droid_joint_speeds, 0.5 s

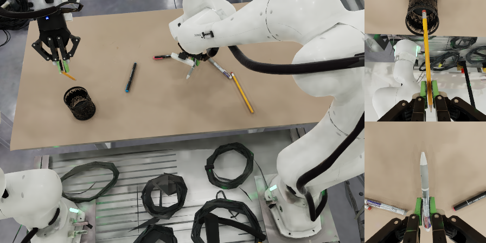R joints 7 8 24 -124 -3 131 -115, 477 -131 60, 0 0 -100, 51 86 0, 10. L joints 4 -4 -17 -108 -10 67 -19, 347 277 257, -62 -1 -79, 8 -100 -5, 6. Camera -238 -21 1001, 45 -3 -89, -11 -99 -2

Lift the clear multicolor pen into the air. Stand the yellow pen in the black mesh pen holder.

[0.00, 0.00, 0.00, 0.00, 0.00, 0.00, 0.00, 1.00, 0.01, -0.01, 0.02, -0.04, -0.01, -0.13, 0.12, 1.00]
